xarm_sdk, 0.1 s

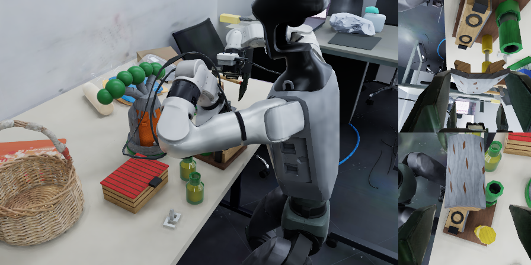R 203 -92 178, -15 69 -71, 99 14 -7, 71. L 182 5 155, 1 -59 -81, 98 15 -9, 49. Camera -125 688 609, 39 -74 -55, -88 -47 1
right.set_servo_cartesian([202.8, -91.8, 177.7, -174.1, -44.4, 94.1])
right.set_gripper_position(733)
left.set_servo_cartesian([182.2, 4.6, 155.0, -173.4, 35.8, 102.4])
left.set_gripper_position(506)

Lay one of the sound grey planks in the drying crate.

right.set_servo_cartesian([195.0, -75.8, 160.5, -172.1, -46.0, 92.5])
right.set_gripper_position(738)
left.set_servo_cartesian([182.3, 4.6, 155.1, -173.4, 35.8, 102.4])
left.set_gripper_position(74)
